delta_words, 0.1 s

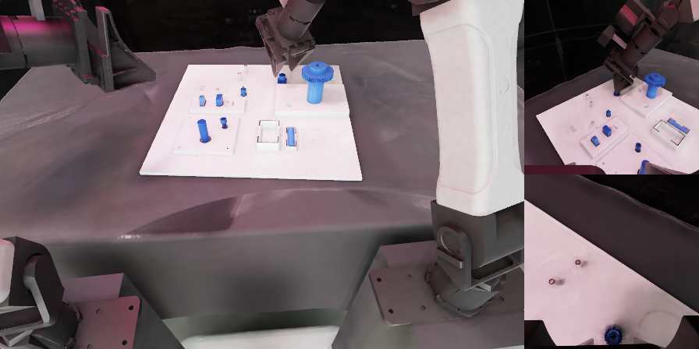R 39 350 647, -31 80 51, 84 -1 54, 42. L -204 236 450, 69 28 67, 70 -1 -72, 73. Camera 393, -2 73 68, 100 3 0

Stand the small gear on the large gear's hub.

R down 12 away 2 tipnear 1 cw 1 close 1 L down 3 near 1 tipnear 1 open 1
